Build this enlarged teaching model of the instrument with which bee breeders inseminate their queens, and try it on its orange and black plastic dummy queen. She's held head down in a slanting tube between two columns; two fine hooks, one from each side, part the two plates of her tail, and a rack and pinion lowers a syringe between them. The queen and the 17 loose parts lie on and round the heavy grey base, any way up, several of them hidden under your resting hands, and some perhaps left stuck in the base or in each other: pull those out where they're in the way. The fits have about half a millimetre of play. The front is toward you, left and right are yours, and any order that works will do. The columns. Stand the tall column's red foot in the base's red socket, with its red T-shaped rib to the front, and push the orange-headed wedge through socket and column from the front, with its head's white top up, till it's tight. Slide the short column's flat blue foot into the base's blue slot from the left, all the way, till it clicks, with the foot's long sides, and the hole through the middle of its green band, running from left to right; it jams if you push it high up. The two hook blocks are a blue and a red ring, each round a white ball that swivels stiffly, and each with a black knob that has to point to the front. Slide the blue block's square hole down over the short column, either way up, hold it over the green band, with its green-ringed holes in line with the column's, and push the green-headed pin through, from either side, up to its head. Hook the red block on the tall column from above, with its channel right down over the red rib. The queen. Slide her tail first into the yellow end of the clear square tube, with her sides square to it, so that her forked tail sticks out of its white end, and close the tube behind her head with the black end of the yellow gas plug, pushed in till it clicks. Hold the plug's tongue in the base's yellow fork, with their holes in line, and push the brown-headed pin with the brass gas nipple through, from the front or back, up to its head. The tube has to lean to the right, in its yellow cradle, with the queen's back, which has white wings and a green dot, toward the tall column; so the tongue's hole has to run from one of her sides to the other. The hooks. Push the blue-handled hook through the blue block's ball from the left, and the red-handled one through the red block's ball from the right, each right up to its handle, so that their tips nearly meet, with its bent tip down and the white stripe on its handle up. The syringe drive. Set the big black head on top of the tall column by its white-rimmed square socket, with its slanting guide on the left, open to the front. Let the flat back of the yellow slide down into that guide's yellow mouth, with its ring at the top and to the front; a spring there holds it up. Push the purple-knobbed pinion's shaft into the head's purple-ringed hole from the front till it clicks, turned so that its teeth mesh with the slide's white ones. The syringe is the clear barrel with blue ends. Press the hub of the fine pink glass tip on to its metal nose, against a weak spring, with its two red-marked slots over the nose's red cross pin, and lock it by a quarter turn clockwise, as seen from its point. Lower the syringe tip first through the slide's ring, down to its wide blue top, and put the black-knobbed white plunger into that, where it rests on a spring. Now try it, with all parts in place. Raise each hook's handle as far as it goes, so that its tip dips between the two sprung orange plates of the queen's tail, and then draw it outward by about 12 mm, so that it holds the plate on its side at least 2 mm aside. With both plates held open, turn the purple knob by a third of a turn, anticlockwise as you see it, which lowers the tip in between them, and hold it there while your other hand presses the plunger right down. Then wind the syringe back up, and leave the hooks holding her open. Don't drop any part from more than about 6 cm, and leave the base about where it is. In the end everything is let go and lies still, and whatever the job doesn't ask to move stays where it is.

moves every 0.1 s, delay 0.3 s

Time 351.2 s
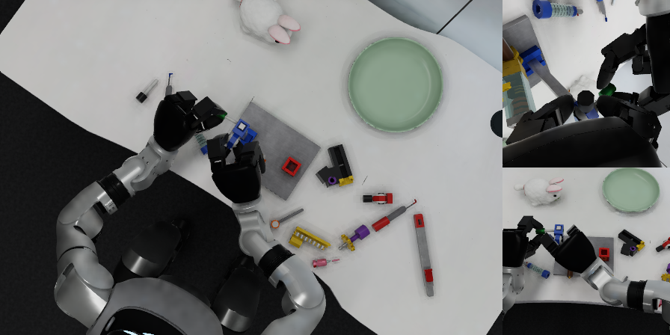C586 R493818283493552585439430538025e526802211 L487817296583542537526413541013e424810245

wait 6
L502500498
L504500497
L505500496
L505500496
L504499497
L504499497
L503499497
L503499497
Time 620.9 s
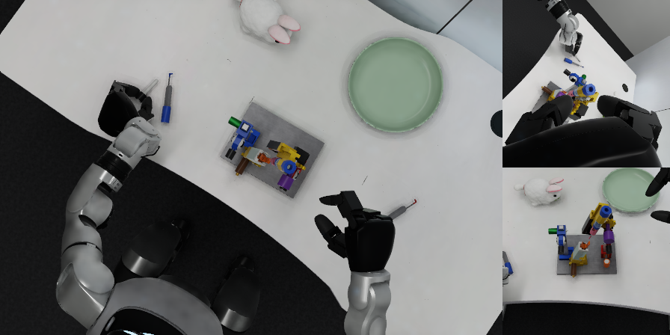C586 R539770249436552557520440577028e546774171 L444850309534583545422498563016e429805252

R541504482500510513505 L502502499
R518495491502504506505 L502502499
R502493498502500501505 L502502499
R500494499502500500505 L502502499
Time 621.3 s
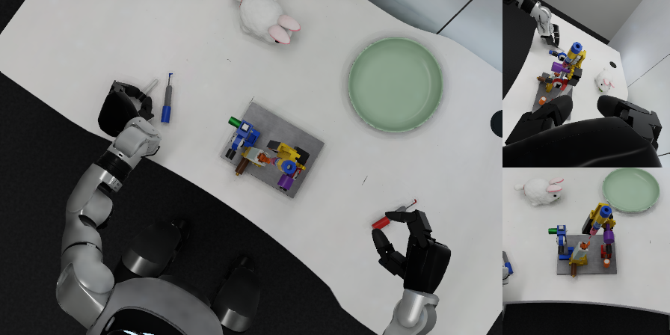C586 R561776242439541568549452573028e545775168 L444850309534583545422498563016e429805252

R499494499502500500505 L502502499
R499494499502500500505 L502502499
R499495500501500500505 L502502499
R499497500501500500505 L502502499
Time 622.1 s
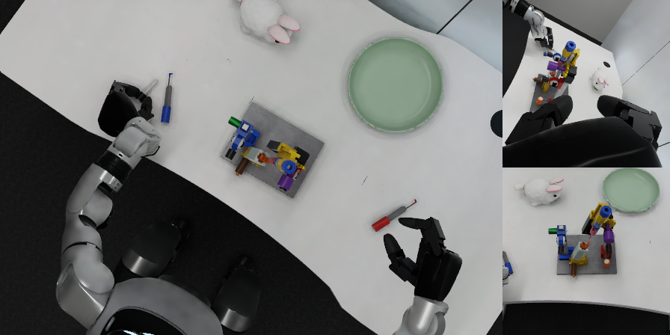C586 R562774242439539569549451572028e545774168 L444850309534583545422498563016e429805252

R500500500500500500505 L502502499
R500500500500500500505 L502494499
R500500500500500500505 L502485499
R500500500500500500505 L511465503502502497490
R500500500500500500505 L519448509505504495490
R500500500500500500505 L538444516511511490490
L552447521515516487490
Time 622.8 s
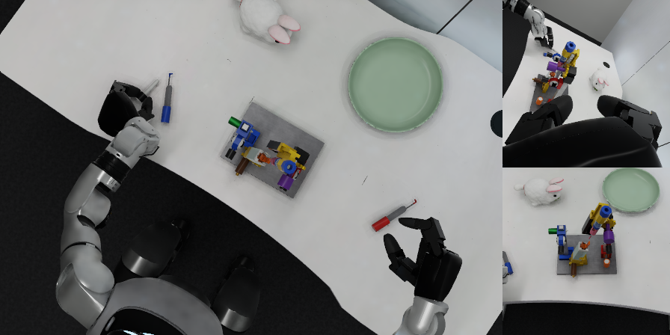C586 R562774242439539569549451572028e545774168 L445845309536582544423500564016e428804252

L560451521518520487490
L561452520520522488490
L563452513520525490490
L564450508520526491490e520488508
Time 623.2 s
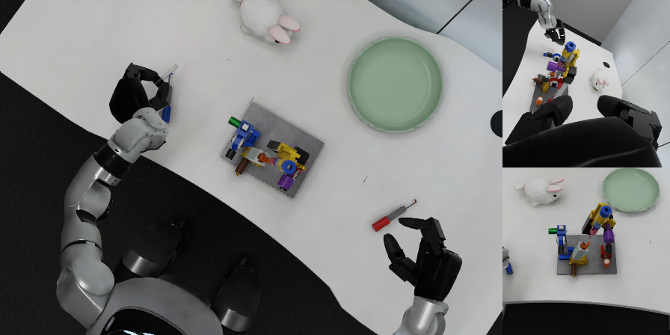C586 R562774242439539569549451572028e545774168 L461827316554569548434499575015e431800256

L563449501520526494490e520487507
L561447496520527495490
L558446489521528497490
L559448482521530499490
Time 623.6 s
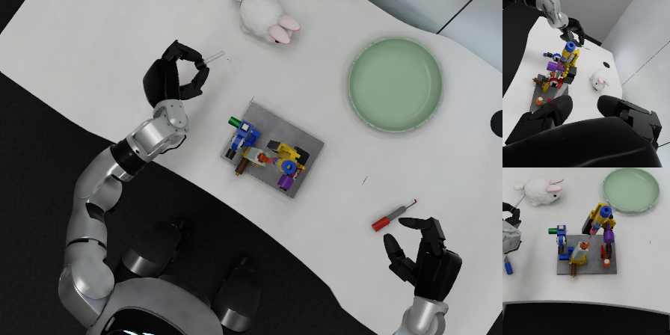C586 R562774242439539569549451572028e545774168 L484811319576551541460487591015e437794259

L558450473522531502490
L557450467522531505490
L552455460523531508490
L549458456523531510490
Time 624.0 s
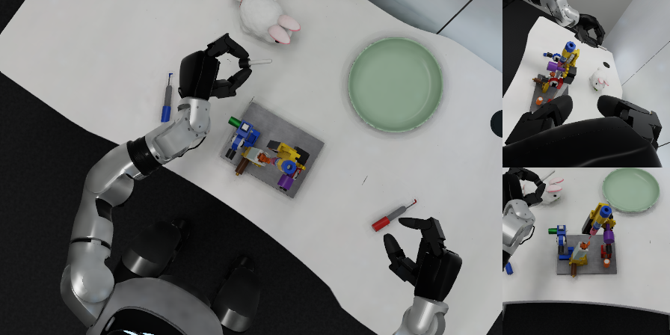C586 R562774242439539569549451572028e545774168 L505793313588542522494465593015e443788261

L543466453524530513490
L540470451524529515490
L533478452525526518490
L528482453525524520490
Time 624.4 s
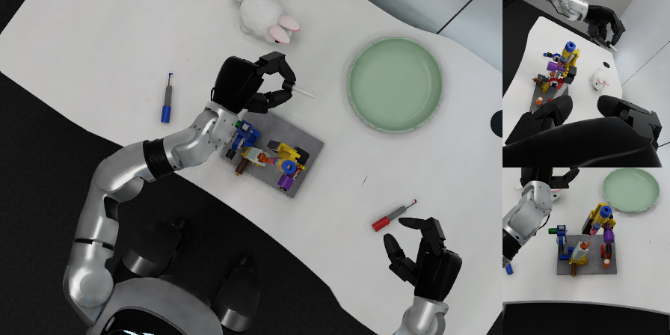C586 R562774242439539569549451572028e545774168 L523779298587550499533444576015e449779262

L521488457526520522490
L517492460526518523490
L511496466527514524490
L508498469527513525490
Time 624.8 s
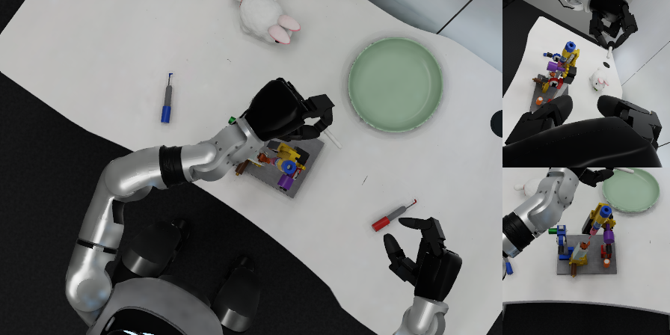C586 R562774242439539569550451572028e545774168 L534773281570571492568439541015e455770261

L503499476528508526490
L500499480529506526490e513479486
L495497489530501525490e512480485
L492495493531499524490
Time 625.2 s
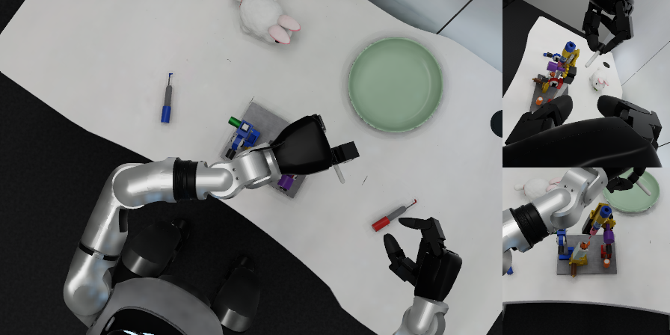C586 R562774242439539569550451572028e545774168 L537774268543590508590457508015e459761257

L490489498532495523490
L488488501532492523490
L485484505532489521490
L483481509532486518490
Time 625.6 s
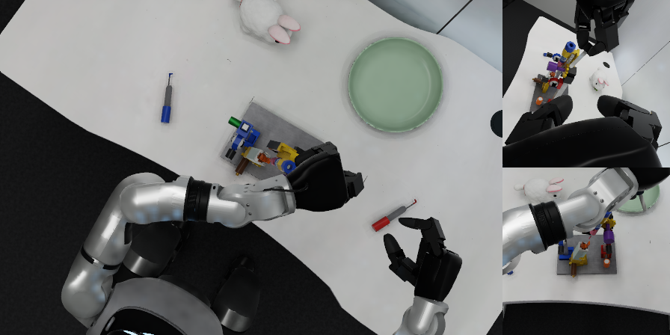C586 R562774242439539569550451572028e545774168 L534774263513590542599488496015e464753251

L482481510530484514490
L482483508528484512490
L484495506525485508490
L486506505522486505490
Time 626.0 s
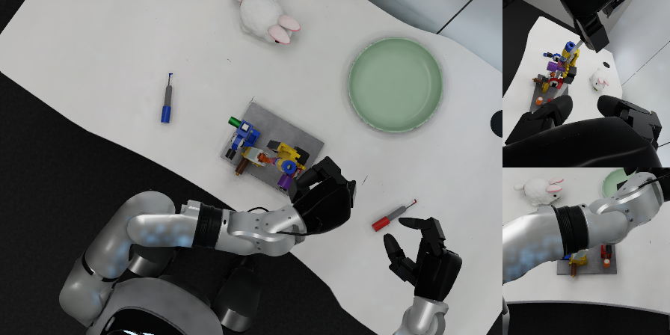C586 R562774242439539569550451572028e545774168 L529771264484567573599514508015e467747243

L491505504514491501490
L496496504507495498490
L499492504503498497490
L501491503502499496490
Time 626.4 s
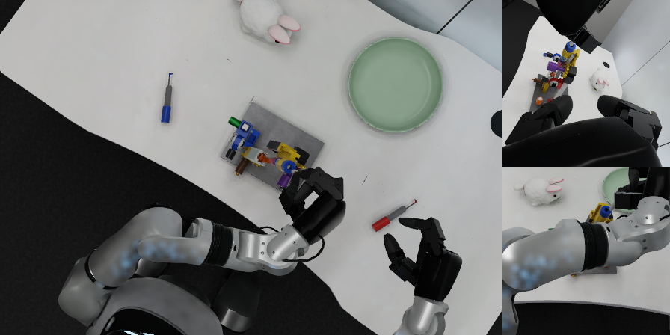C586 R562774242439539569550451572028e545774168 L524773264467544584594522526015e470746239

L501492503502499496490
L501492503501499496490
L501493503501499497490
L501495502
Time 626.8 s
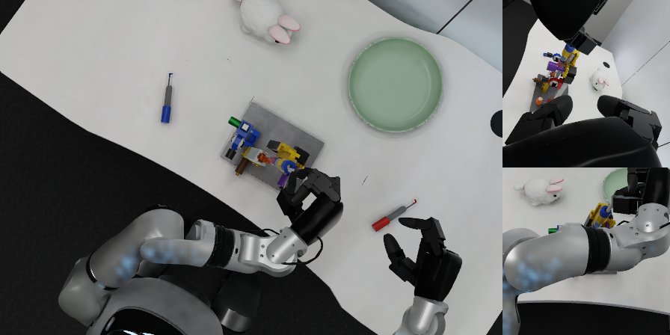C586 R562774242439539569550451572028e545774168 L524773264466542584594521527015e471746238

L501496501
hold
hold
hold
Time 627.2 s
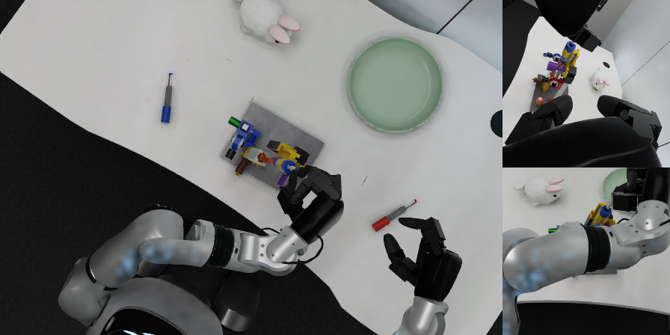C586 R562774242439539569550451572028e545774168 L524771265467542584594518528015e471746238

hold
L499502500499500499490
L498503501499500498490
L498506501
L498509501
L498511502
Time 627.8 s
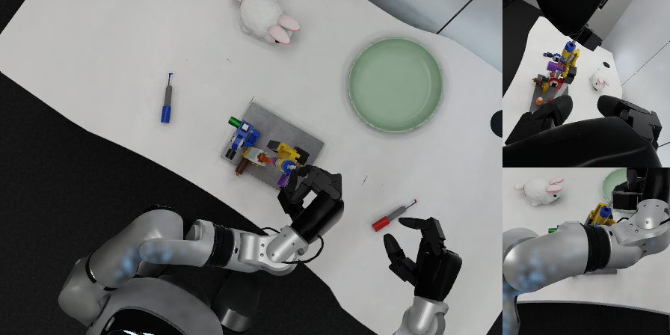C586 R562774242439539569550451572028e545774168 L524771265467543584594517528015e470746238

L497511502
L497511502
L497512502
L498509502
